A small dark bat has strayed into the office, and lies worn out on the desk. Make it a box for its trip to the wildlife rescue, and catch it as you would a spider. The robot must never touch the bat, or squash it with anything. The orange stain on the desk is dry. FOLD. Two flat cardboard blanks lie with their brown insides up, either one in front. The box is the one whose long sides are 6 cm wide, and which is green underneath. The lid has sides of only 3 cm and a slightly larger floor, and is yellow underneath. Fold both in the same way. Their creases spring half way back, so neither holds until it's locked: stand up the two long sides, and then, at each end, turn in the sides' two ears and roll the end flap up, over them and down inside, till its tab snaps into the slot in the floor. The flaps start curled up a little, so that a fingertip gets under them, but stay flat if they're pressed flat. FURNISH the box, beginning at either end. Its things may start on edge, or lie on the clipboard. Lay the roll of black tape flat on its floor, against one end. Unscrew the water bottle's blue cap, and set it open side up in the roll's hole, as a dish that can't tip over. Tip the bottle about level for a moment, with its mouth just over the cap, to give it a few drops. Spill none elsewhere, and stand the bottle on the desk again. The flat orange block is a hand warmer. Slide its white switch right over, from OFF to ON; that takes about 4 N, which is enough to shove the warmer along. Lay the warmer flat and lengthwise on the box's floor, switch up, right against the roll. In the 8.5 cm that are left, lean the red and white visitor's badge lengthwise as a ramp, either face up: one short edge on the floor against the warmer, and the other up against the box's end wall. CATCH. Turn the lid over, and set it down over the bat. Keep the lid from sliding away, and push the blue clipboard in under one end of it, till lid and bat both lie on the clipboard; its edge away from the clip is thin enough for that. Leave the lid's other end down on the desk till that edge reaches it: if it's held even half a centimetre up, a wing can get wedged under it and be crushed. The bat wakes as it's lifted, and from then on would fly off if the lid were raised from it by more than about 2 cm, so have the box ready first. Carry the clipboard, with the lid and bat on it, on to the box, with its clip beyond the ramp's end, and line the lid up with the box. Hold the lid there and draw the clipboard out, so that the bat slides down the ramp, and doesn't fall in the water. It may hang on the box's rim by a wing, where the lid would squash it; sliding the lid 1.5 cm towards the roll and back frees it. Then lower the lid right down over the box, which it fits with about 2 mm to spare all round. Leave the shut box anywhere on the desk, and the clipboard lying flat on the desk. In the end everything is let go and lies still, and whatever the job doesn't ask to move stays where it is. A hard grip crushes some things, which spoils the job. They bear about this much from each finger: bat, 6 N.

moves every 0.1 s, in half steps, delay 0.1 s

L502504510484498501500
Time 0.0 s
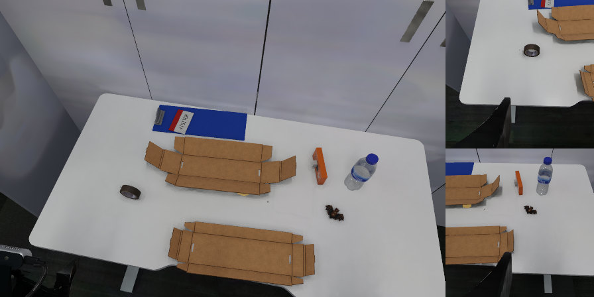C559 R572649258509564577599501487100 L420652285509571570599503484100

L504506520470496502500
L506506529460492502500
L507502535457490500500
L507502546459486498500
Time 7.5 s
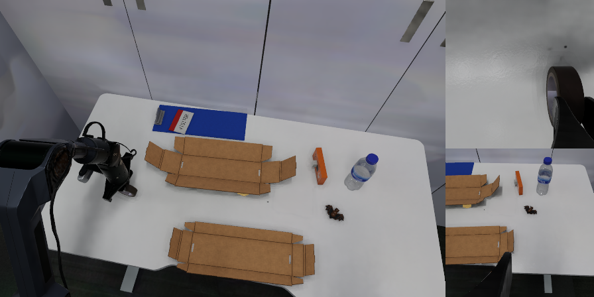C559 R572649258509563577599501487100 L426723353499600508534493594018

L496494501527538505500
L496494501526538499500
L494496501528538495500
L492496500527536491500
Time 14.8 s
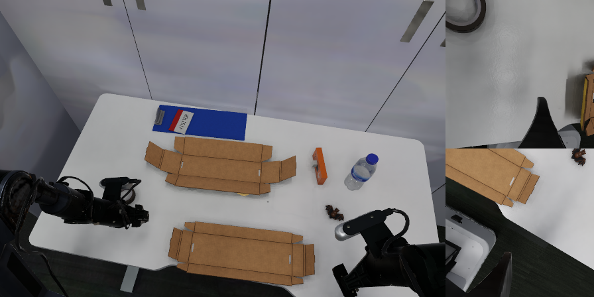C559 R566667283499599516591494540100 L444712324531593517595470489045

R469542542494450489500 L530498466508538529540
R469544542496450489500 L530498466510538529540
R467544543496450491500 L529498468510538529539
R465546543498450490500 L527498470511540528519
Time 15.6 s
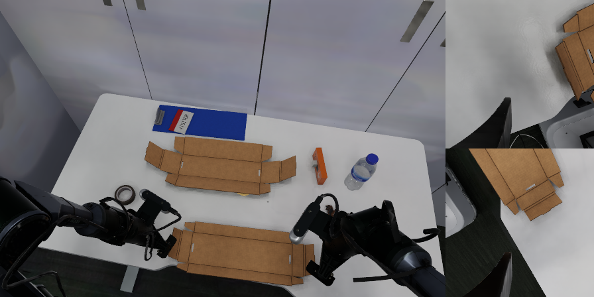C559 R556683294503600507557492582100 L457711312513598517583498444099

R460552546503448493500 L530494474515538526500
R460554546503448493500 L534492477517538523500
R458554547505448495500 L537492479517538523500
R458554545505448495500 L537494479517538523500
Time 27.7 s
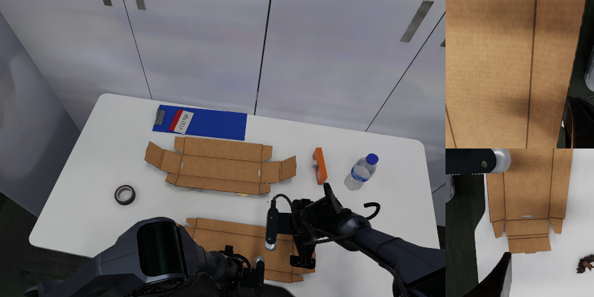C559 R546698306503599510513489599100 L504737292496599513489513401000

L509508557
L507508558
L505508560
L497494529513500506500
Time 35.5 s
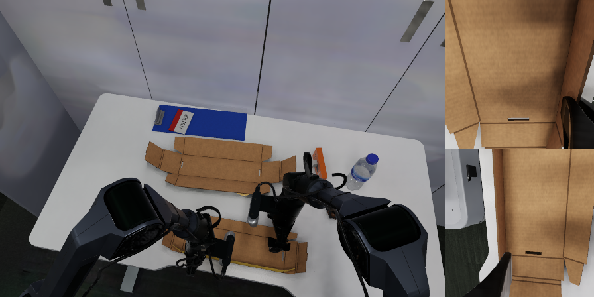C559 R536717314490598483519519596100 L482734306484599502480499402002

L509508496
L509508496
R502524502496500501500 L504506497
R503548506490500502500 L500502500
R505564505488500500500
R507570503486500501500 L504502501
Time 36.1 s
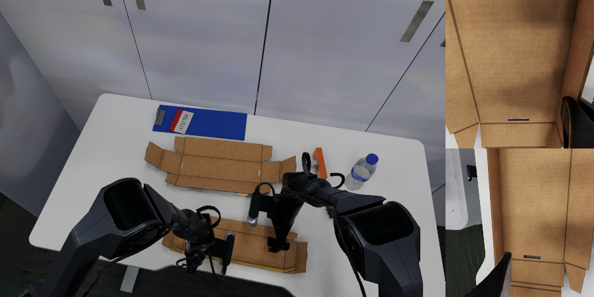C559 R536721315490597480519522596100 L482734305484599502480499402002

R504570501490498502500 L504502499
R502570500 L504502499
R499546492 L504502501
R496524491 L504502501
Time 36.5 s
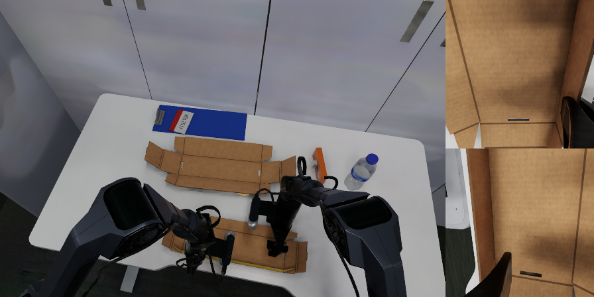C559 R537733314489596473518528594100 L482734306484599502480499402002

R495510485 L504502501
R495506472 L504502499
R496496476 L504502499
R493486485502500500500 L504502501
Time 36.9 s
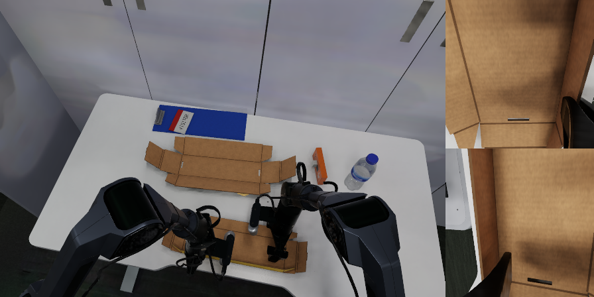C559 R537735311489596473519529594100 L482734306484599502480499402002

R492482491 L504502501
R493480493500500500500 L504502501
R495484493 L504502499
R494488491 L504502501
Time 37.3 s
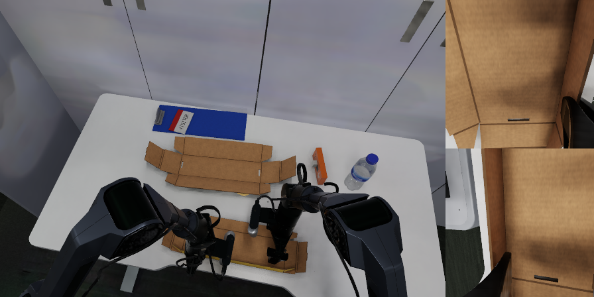C559 R537733311489596474519528594100 L482734306484599502480498402002

R493486473 L504502501
R490484459 L504502501
R487486452500500500500 L504502501
R484492450 L506502501
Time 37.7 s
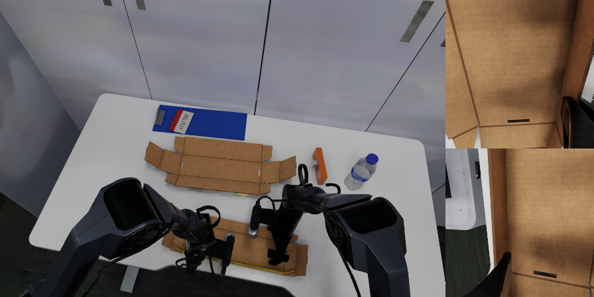C559 R537731309489596475520527594100 L482734305484599502477498403002

R484494450500498500500 L506502501501494496498
R486496458 L506502501501492496498
R486500460498494498500 L505502503501490496498
R486502460498494498500 L505502503501490496498
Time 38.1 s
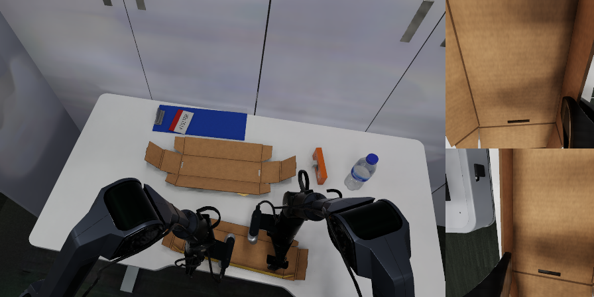C559 R536730306488597478521524595100 L482734305484599502475497403002

R486502458 L504502501501490496498
R488502458500496498500 L505502503501488496498
R487502456 L505502503501488496498
R490502459 L507502503501488496498
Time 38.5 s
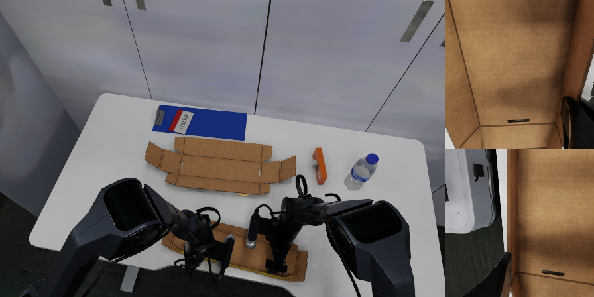C559 R535730303489597481521521595100 L481734305484599501474497403002

R491502465496496499500 L507502505503488495498
R494502469496496499500 L507502505503486495498
R494502469494496499500 L507502505501488496498
R496502468492496500500 L505502503501490496498
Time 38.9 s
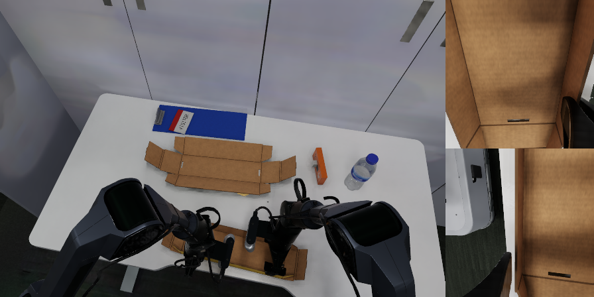C559 R534730303489598483521519596100 L481734305484599502476498403002

R498502468492494500500 L507502503501492496498
R499502472494496499500 L507502503501492496498
R497502474494496499500 L505500503501492496498
R498500478494496499500 L505500505501490496498
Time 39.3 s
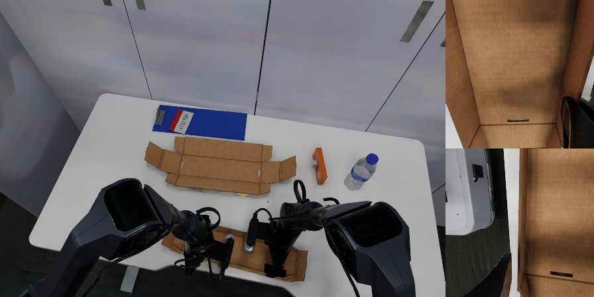C559 R534730301489598482521520596100 L481734304484599502475497403002

R497500484494496499500 L507500505501490496498
R498500488 L507500505501488496498
R498500490 L507500507501488496498
R499500494 L507500507501488496498
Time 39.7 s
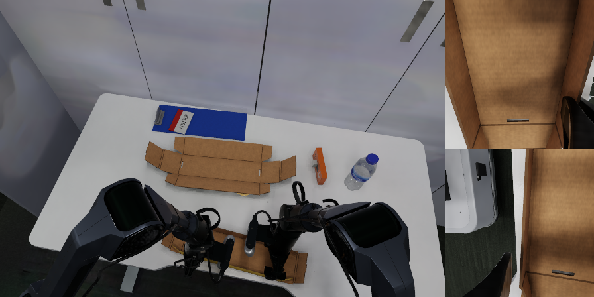C559 R534730300489597481520521596100 L481734304484599502474497403003

L507500507501488496498
L507500507501488496498
L507500507501486496498
L507500507503486495498
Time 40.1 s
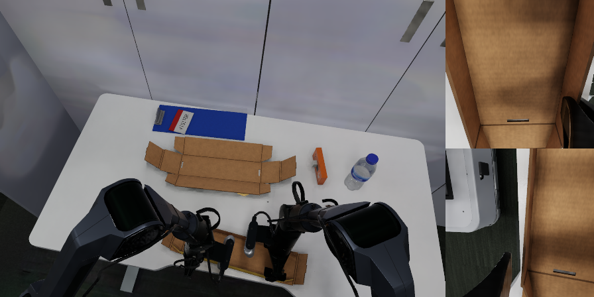C559 R534730299489597479520523595100 L481734304484599501473497404003

L507500507503486495498
L507500507501486496498
L507500507501486496498
L508500509501488496498
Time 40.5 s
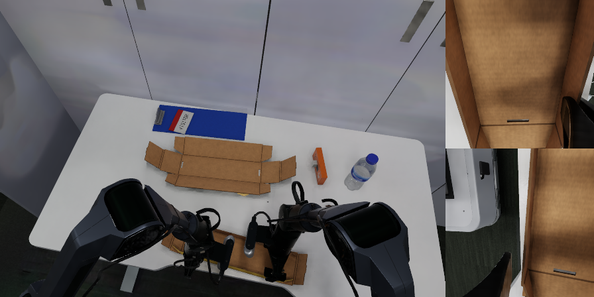C559 R534730299490597479519523595100 L481734304484599502473497404003

L508500509501486496498
L508500509501486496498
R500506500508502499500 L508500509501486496508
R500510500514502497500 L508500509501486496500
R500514502520502498500 L508500509501488496500
R500514510526502497500 L508500509503494495508
R500514510526502497500 L508500509503496495500
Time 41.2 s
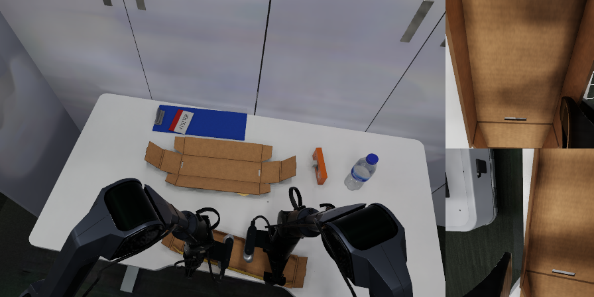C559 R534732297491598483518518597100 L481734304484599501478497402004

R500512510526504497500 L510500508
R500512510526504497500 L510500510
R501512508526504497500 L510500510
R504508520520504498500 L510500510
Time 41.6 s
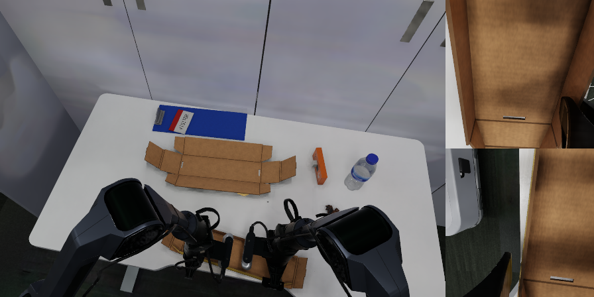C559 R533734297493600495519507598100 L481734304484599500481497402005

R506504531512504500500 L510500510
R508504543508502500500 L510500510
R512504551508504500500 L510498510
R513502557508506500500 L510500510
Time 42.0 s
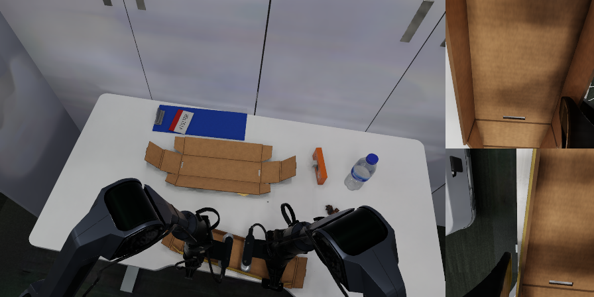C559 R533736297494600497517504598100 L481734304484599500482497402005

R514500563509508502500 L510500510501504496500
R511506559511508502500 L510498510501506496500
R508512551513508504500 L510498510501506496500
R507508549515508503495 L510500508502506498500
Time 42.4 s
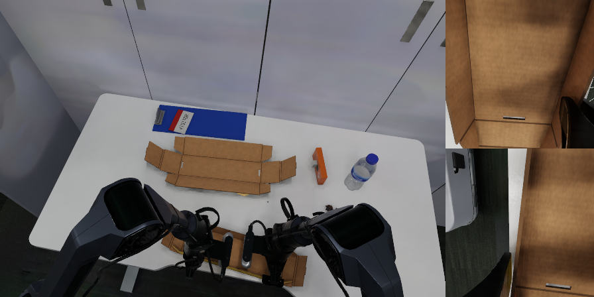C559 R534738299495600494516507598100 L481734304484599500483497402005

R507502548517508503495 L510500508502508498500
R509498547517510503495 L510498508502508498500
R509498545515510503495 L510498508502508498500
R509498545515510503495 L510498508502508498500
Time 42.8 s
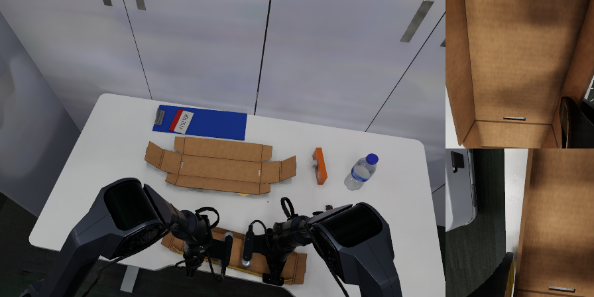C559 R534738300495600494516507599096 L481734304484599500483498401005

R509498545517510503495 L508498509502508498500
R506498542515508503508 L507498507502508498524
R505498540513508502500 L507498507502508498524
R504498534513506502500 L507496505502512500512
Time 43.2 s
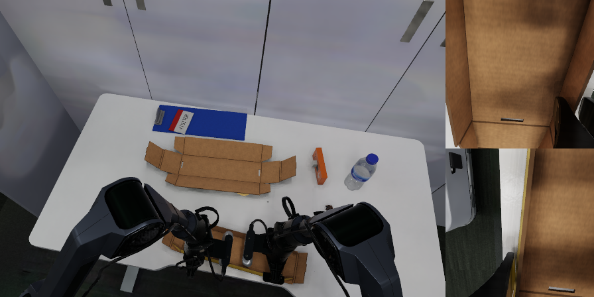C559 R535738301495600495517506598095 L481735304485599500485498401021

R499498527511504502500 L505492505502512500500
R498498523509502502500 L505492505502510500500
R499496515 L505494503500508500500
R498496509 L505494503
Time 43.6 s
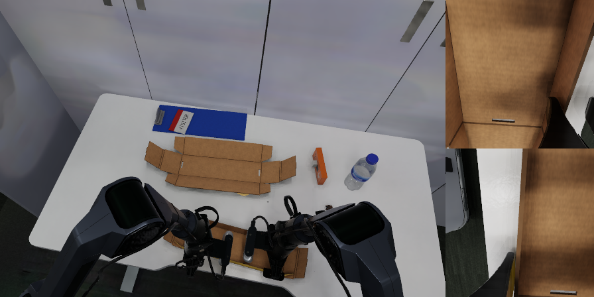C559 R535739304494600499519502598094 L481735305486599501483498401028

R498496500 L504494501
R497498496 L491468508500500500512
R497498496 L483440516500500498512
R497498496 L476440515500498498506
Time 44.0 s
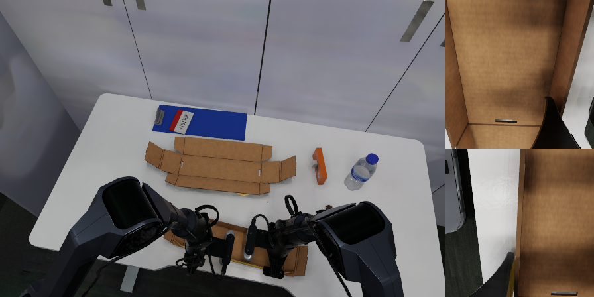C559 R535739305493600500519501598094 L483732306487599502479499402036

R499498496 L457460520497496496521
R499498496 L444476527495496497520
R499498496 L455488519496498499509
L461490520497498496521
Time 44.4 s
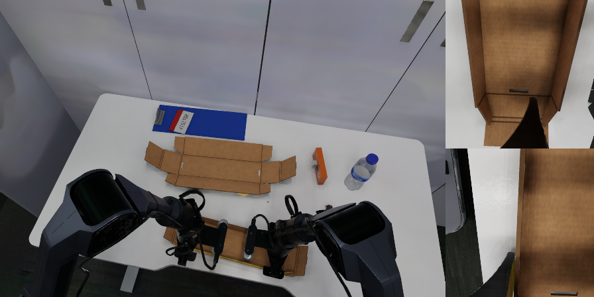C559 R535739305493600500519501598094 L477724311490599502480499402059

L465492521497498494521
L465492521497498494509
L472496513
L478496510499498496520
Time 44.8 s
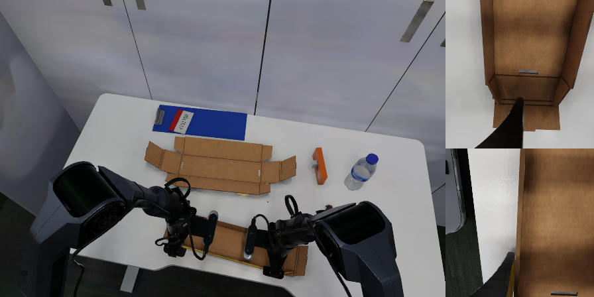C559 R535739305493600500519501598094 L472723315492600500480499402079

L479496508499498496520
L480496510499498496509
L479496508
L481498508497496496500
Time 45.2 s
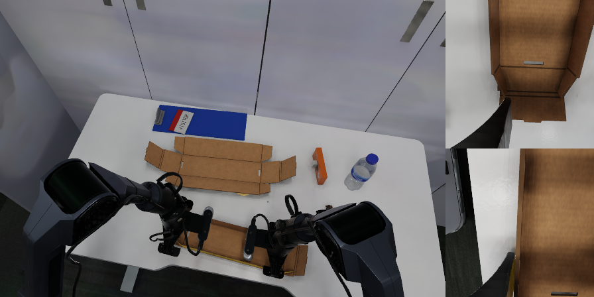C559 R535739305493600501519501598094 L470722317494600501479499402099

L481498506497496496500
L483498505
L486498503
L490500500
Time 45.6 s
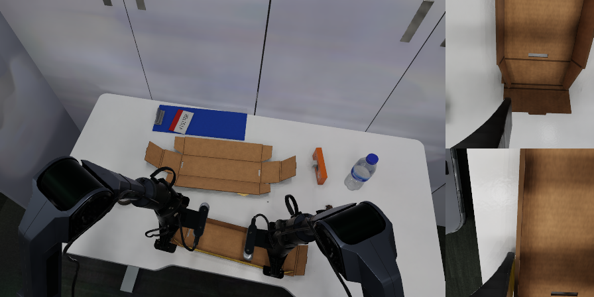C559 R535739305493600501519501598094 L468721319495600500480499402099

L491500498
L493502495
L493502495
L493502495
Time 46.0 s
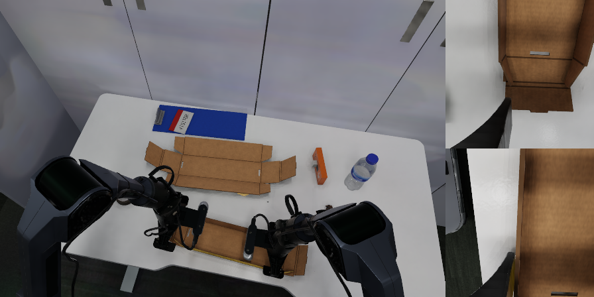C559 R535739305493600501519501598094 L467721319495600500480499402099

L493502495
L495502495
hold
hold
hold
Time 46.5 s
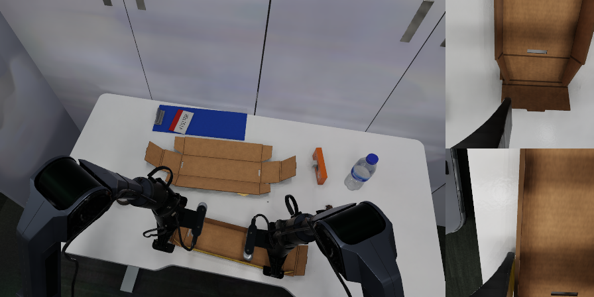C559 R535739305493600501519501598094 L467721319495600499481498402099

hold
L503526514500504498500
L505552526500510498500
L508574531500512498500
L510584531500512500500
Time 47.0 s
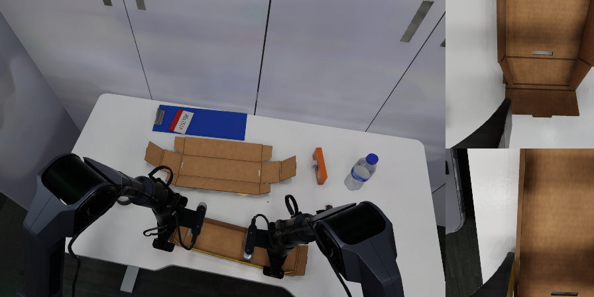C559 R535739305493600501519501598094 L467725321496600499478498402099

L508558521500508500490
L507532513502506500490
L503512507502504500484
L503508507502504500488
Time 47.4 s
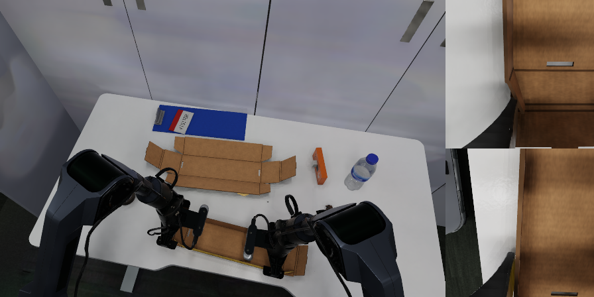C559 R535739305493600501519501598094 L467733323497600499476498403087

L507508503500502500484
L508508500500502500489
L510506500500502500491
L512506500500502502495
